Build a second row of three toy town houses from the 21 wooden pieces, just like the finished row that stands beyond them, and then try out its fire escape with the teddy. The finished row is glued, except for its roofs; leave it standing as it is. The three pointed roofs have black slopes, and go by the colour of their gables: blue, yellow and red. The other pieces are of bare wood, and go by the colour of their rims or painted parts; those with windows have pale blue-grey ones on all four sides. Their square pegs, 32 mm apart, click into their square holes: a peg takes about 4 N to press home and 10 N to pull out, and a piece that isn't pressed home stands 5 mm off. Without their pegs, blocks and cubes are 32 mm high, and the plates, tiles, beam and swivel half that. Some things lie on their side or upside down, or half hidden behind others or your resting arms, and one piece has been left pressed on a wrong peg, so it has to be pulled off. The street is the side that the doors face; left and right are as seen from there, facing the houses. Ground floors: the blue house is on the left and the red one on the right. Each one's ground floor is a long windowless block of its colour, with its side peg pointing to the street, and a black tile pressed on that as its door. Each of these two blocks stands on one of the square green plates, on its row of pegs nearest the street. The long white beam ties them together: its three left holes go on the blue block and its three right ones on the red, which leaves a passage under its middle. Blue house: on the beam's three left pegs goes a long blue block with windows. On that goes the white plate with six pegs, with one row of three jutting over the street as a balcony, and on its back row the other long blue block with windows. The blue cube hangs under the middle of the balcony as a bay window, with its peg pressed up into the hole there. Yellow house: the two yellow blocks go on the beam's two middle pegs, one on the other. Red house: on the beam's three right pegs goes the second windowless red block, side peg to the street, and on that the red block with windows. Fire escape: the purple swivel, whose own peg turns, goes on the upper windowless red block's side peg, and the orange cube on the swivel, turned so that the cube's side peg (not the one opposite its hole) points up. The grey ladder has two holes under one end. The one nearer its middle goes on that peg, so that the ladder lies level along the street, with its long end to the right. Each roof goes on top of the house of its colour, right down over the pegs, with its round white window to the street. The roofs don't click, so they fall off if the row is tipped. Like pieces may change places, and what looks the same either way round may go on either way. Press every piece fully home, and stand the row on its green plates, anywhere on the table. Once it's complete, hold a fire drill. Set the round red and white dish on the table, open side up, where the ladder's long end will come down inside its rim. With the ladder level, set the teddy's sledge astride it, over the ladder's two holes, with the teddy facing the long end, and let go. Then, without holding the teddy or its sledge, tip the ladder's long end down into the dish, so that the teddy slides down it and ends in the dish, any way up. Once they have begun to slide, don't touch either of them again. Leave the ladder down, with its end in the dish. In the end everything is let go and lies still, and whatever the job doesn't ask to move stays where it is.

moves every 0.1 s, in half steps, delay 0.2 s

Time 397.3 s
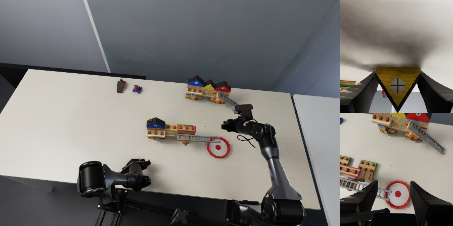C559 R576705360482578559598513514056 L457762328475576559408501460062

L496492496500502503517
L499480490
L502462485
L504448483
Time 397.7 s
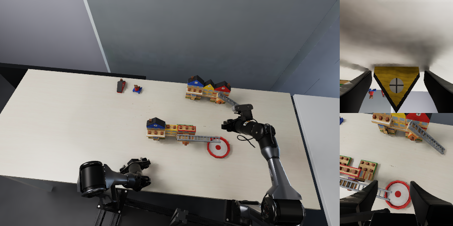C559 R576705360482578559598513514056 L457762327475576559408500461086

L504426483
L503416479
L500422484504496486500
L496436490505496472500
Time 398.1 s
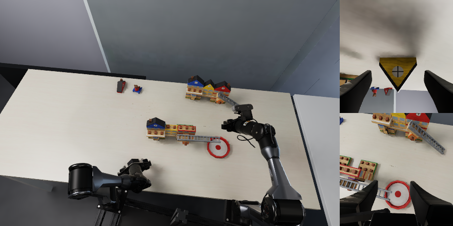C559 R576705360482578559598513514056 L459755325476577559407501462086

L495446497505494461500
L494450500507492457500
L491450502507488457500
L486450505505482458500
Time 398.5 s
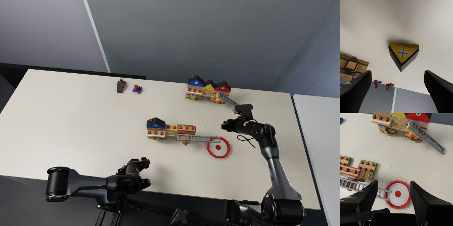C559 R576705360482578559598513514056 L461745324492578561410521462086

R480504483500486497500 L484448512504472459500
R460506466500472494500 L483444517502464463500
R433510458502460493500 L484444525500458470500
R416510457502452493500 L487444528500454473500
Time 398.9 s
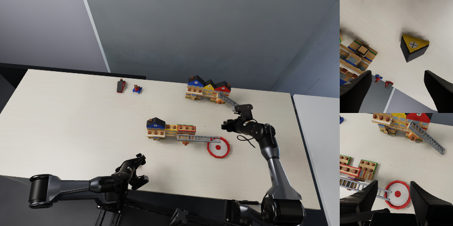C559 R575706359480578559598511518056 L460738325504577564422542454086

R437508471502466496500 L489460518500468482500
R435508472500464497500 L489466521498466486500
R427510471499460496500 L488468526497460487500
R442508477499468496500 L492474521496468490500
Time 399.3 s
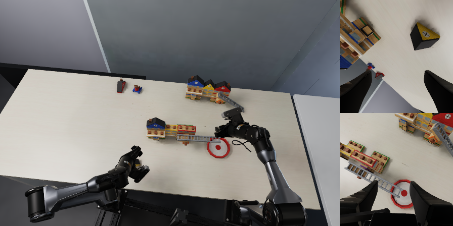C559 R565707355471578555593508537056 L458732329500576565436549441086

R435512475497466497500 L491474524497466487500
R428516476497462497500 L488472529497460487500
R443514481497470497500 L491476524496468490500
R435514480499466499500 L491476529497466487500
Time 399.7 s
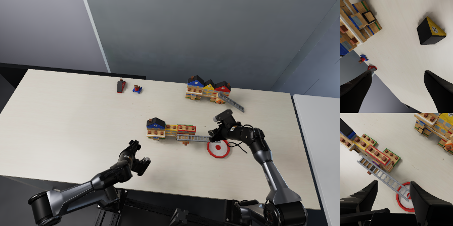C559 R555708351464579549585506553056 L457728333491577563450551430086

R426512480500462497500 L488476535495462486500
R439510482500468497500 L491480529497468487500
R432512480499466499500 L491480532498468486500
R425514478499462499500 L489480536497464484500
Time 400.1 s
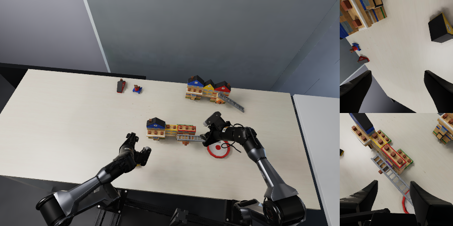C559 R543710348455580541572504570056 L455725339482579558469551420086

R439512482499468499500 L491482532498470486500
R433514479499466499500 L492482536500468484500
R426516477499462499500 L490482543500464482500
R437514481499468499500 L492482536500468484500
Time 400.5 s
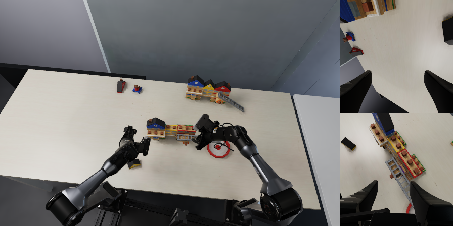C559 R534712346450580533559504581056 L453724345477582553484551415086

R432516477499466499500 L489484542500468482500
R425516476500462500500 L489486547500466479500
R433514479500466500500 L489486542501470480500
R429518477500464500500 L491486548501470480500
